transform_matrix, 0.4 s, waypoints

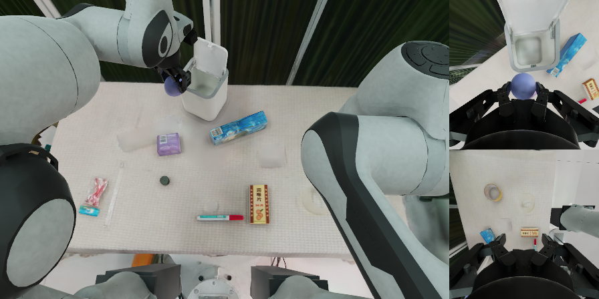R 325 -249 305, -2 0 -100, -100 -1 2, 85. L 591 131 218, 1 -1 -100, -56 -83 0, 56. Camera 124 -20 853, 38 -1 -93, 2 -100 2
right matrix: 0.006 -1.000 -0.016 0.325 -1.000 -0.006 0.003 -0.249 -0.003 0.016 -1.000 0.305; gripper: 0.085
left matrix: 0.825 -0.565 0.013 0.591 -0.565 -0.825 -0.015 0.131 0.019 0.005 -1.000 0.218; gripper: 0.056

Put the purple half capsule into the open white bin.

left matrix: 0.858 -0.513 -0.006 0.629 -0.513 -0.858 0.002 0.086 -0.006 0.002 -1.000 0.214; gripper: 0.016
